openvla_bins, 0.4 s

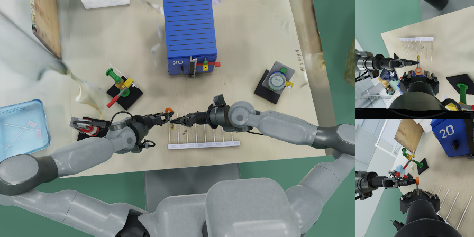R -22 11 1375, -82 9 56, 52 -29 80, 9. L -42 -20 1357, 53 -29 80, -82 7 57, 53. Camera 1492, 0 -20 -98

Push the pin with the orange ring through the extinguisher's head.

128 128 128 128 128 128 0 131 127 132 128 128 128 37
